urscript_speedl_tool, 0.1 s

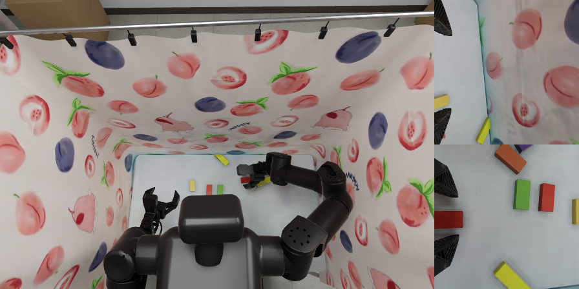R 120 1394 302, -38 93 -3, -7 1 100, 55. L -257 1226 233, 12 59 80, 99 -1 -15, 95. Camera 1448, -2 94 34, 100 2 0

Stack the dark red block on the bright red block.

speedl(in_tool([-0.030, 0.007, -0.011, 0.00, 0.00, 0.00]), a=5) # right
rq_move(108) # right
speedl(in_tool([0.000, 0.000, 0.000, 0.00, 0.00, 0.00]), a=5) # left
rq_move(0) # left
